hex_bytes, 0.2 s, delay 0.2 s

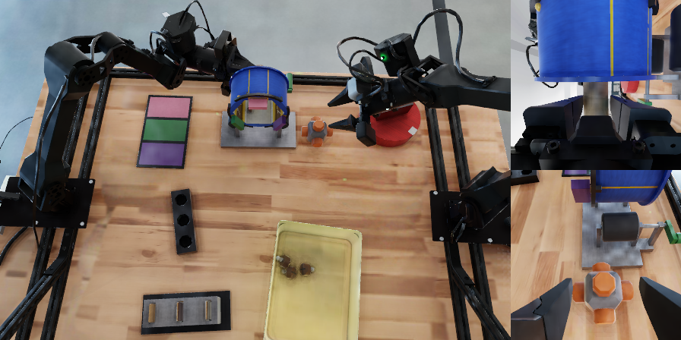R 168 740 426, -76 64 4, 4 0 100, 50. L -8 720 520, 94 -1 -34, 1 100 0, 30. Camera 863, -1 93 37, 100 1 0

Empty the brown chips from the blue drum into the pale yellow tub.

8008008008008008005A778E68B7827CB5D4608FFF
